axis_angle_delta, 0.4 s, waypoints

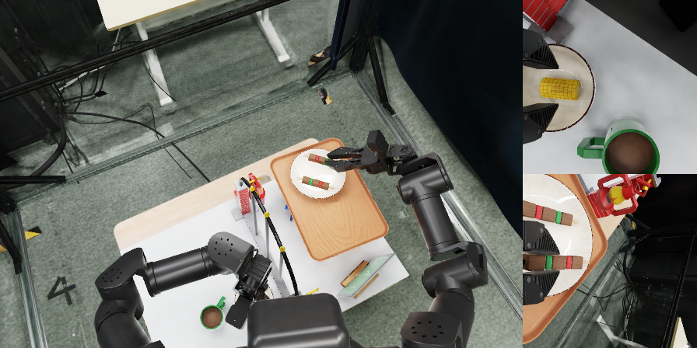R 617 -224 170, 34 75 -57, 91 -42 0, 20. L 235 63 83, -3 -2 -100, 57 82 -4, 43. Camera 17 39 1359, 44 -3 -90, -11 -99 -2

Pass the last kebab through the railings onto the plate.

right gripper: 0.0
left position: -0.1 0.0 -0.9; rotation: 0.23 -0.35 -0.91 5.3; gripper: 4.4
